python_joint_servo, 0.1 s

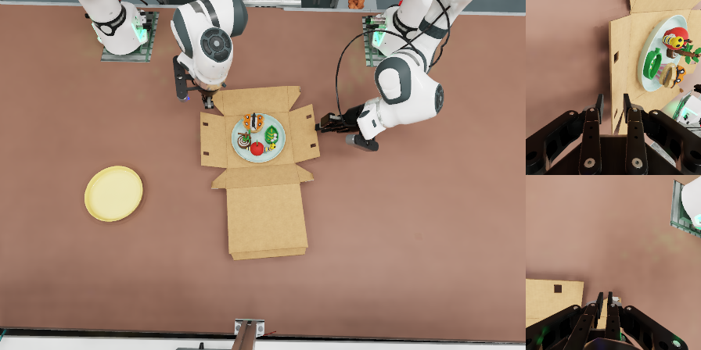R joints 105 30 -57 -124 28 116 110, 284 -175 88, -25 -27 -93, -95 -14 29, 12. L joints -17 16 -7 -139 -72 139 37, 385 212 67, -15 -65 -74, 7 -76 65, 30. Camera 838 29 927, -32 -1 -95, -2 100 0
right.servo_j([1.840, 0.525, -0.992, -2.169, 0.482, 2.027, 1.912])
right.gripper.move(0.012)
left.servo_j([-0.303, 0.281, -0.128, -2.429, -1.251, 2.422, 0.644])
left.gripper.move(0.030)

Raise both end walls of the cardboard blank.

right.servo_j([1.857, 0.386, -1.041, -2.273, 0.452, 2.145, 1.692])
right.gripper.move(0.016)
